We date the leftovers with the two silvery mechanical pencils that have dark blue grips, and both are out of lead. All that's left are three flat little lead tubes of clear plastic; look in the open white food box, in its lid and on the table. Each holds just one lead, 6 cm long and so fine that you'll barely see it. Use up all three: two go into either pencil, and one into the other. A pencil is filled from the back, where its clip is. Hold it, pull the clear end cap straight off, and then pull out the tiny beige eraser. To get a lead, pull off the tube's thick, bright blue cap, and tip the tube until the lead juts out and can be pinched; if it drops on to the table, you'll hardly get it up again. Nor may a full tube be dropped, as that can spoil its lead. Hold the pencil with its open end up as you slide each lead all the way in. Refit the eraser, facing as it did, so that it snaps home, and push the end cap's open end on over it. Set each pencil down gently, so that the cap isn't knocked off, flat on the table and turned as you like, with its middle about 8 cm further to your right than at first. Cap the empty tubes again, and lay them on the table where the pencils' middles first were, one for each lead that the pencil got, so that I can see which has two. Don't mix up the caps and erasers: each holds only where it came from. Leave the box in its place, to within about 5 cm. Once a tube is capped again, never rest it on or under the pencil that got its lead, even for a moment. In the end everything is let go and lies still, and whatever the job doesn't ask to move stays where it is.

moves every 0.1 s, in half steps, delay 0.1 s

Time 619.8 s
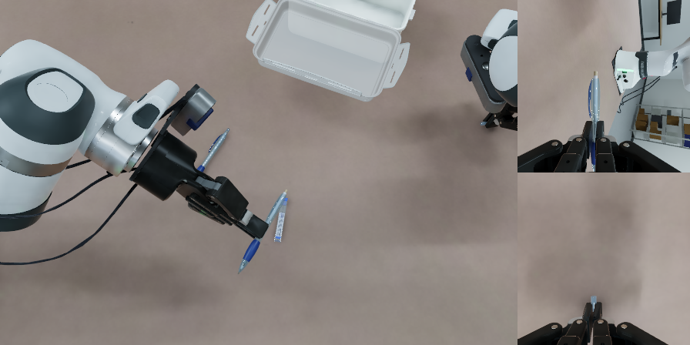C565 R609698365500600500481500598005e618547286 L508660301581541457533409476008e360572315

R502498499500502500510 L497500500498504501492
R500472497500500500520
R500446497500500500510 L497502503
R483426486506500498496 L497504505
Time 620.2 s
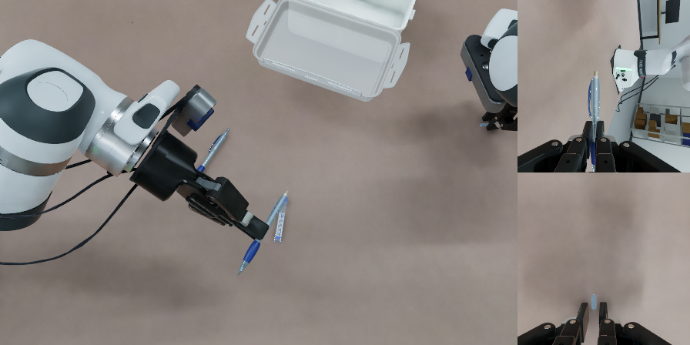C565 R609697366500600500481500598019e618546286 L508659300581540456532408476008e360572315

R466408471509498495492 L495506504
R458408457510498494490 L497504503
R446418436513496494500 L497504500
R441428424516496491500
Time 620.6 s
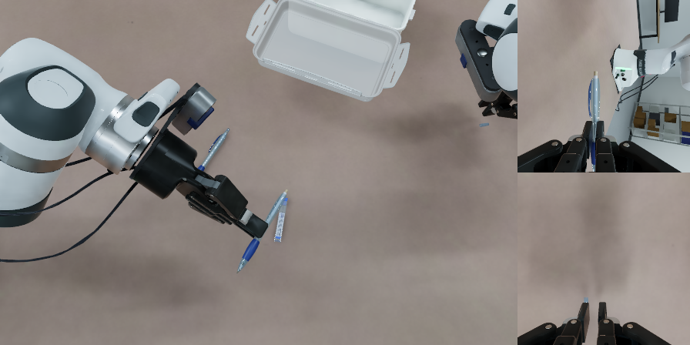C565 R603688367501600506479495598014e619543280 L508660301581539456532408476008e360572315

R440436422519494492500
R459452435516496494500
R458454438517496496500
R460452443519496495500
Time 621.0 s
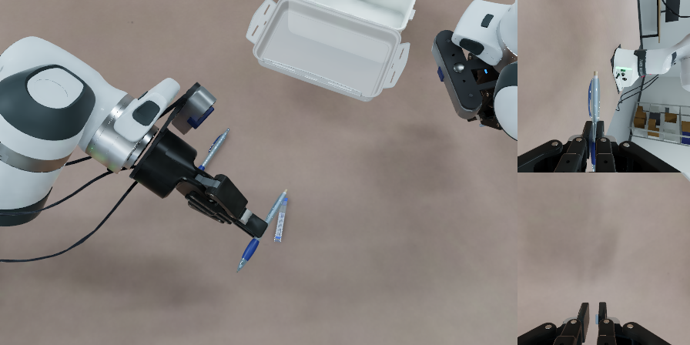C565 R594681360504599513476489596014e622538271 L507660301580540456532408476008e360572315

R450446440522496495500
R459454448516498497500 L500502497
R452452443516496497500 L502502496
R451452445517494496500 L502502496
